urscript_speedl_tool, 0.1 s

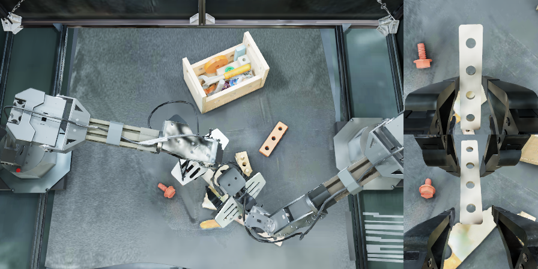R 36 933 156, -55 62 56, 71 0 70, 49. L -13 930 201, -14 98 14, 71 0 70, 29. Camera 1034, 0 96 29, 100 0 0

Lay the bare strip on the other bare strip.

speedl(in_tool([0.000, 0.000, 0.000, 0.00, 0.00, 0.00]), a=5) # right
rq_move(45) # right
speedl(in_tool([0.000, 0.000, 0.000, 0.00, 0.00, 0.00]), a=5) # left
rq_move(255) # left
